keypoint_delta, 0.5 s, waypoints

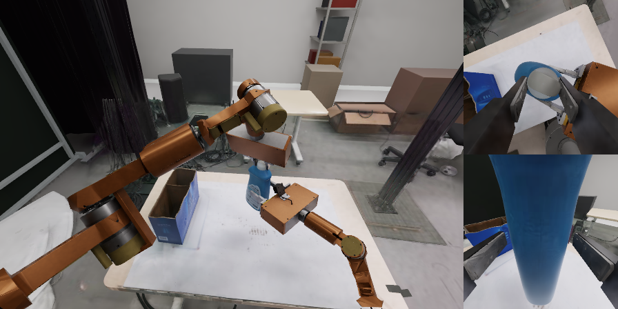R 104 482 461, -62 14 77, 78 1 62, 72. L 93 385 470, 21 91 36, 87 -1 -49, 30. Base. Camera 726, 0 60 80, 100 -1 0

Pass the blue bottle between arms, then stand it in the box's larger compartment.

R511487487499500500499500500 L492482509474500515527500485 B500500500
